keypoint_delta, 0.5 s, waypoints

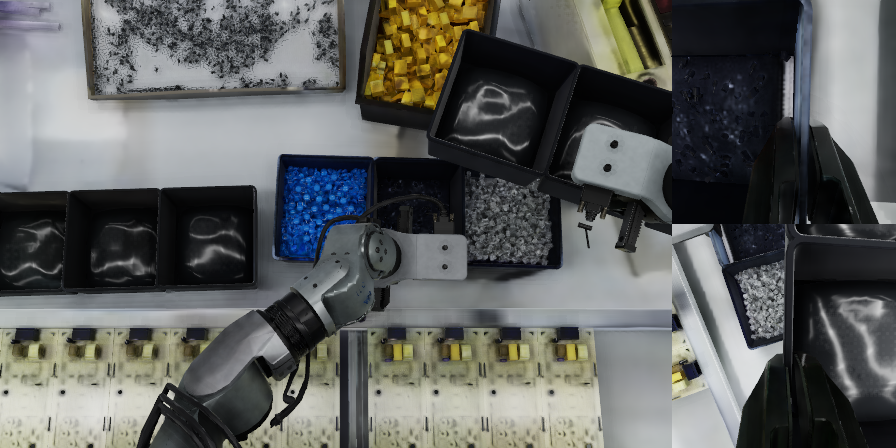R 243 650 192, -32 93 20, 34 -9 94, 3. L 84 851 166, 44 89 9, -4 12 -99, 3. Camera 886, -1 97 25, 100 1 0

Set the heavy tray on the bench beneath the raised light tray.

R500499500501500505498500497 L513503485497503482504498510
